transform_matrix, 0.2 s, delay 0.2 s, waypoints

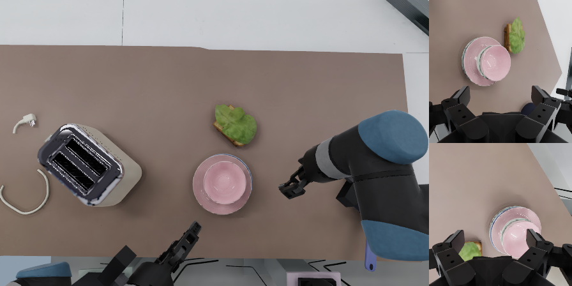R 456 -195 280, -17 17 -97, -74 63 24, 85. L 316 59 332, 47 -37 -80, 60 -53 60, 85. Camera 441 5 875, 15 -1 -99, 2 -100 1
right matrix: -0.653 -0.737 -0.174 0.456 -0.757 0.630 0.170 -0.195 -0.016 0.243 -0.970 0.280; gripper: 0.085
left matrix: 0.651 0.596 0.470 0.316 0.759 -0.534 -0.374 0.059 0.028 0.600 -0.800 0.332; gripper: 0.085

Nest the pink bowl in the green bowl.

done
